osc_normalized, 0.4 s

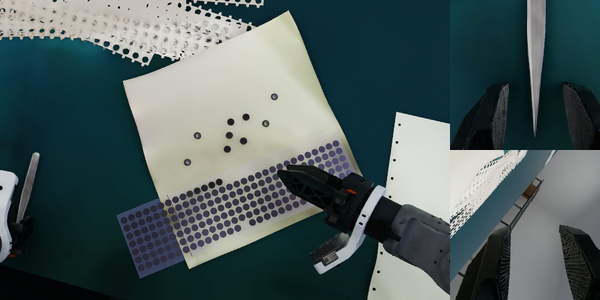R 250 -112 160, 47 84 -27, -31 44 84, 30. L 202 257 16, 32 -6 -94, -17 -99 1, 34. Camera 142 -25 858, 19 -1 -98, 1 -100 1

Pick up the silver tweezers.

[0.000, 0.000, 0.000, 0.000, 0.000, 0.000, 0.27, 0.003, 0.001, -0.049, -0.002, 0.000, 0.002, 0.17]
